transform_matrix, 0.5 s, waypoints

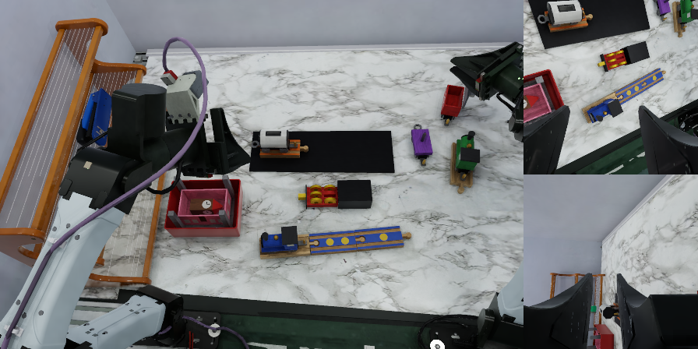R 546 -281 164, 84 54 -11, 6 -28 -96, 26. L 248 166 266, 64 -49 -60, -26 -87 42, 70. Camera -128 5 865, 49 14 -86, 8 -99 -12
right matrix: 0.546 0.056 0.836 0.546 -0.795 -0.281 0.538 -0.281 0.265 -0.958 -0.109 0.164; gripper: 0.026
left matrix: 0.724 -0.264 0.638 0.248 0.111 -0.867 -0.485 0.166 0.681 0.422 -0.598 0.266; gripper: 0.070

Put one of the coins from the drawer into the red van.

right matrix: 0.752 0.191 0.631 0.520 -0.268 -0.786 0.557 -0.119 0.603 -0.588 -0.540 0.155; gripper: 0.021
left matrix: 0.720 -0.259 0.644 0.249 0.102 -0.878 -0.468 0.169 0.686 0.403 -0.606 0.261
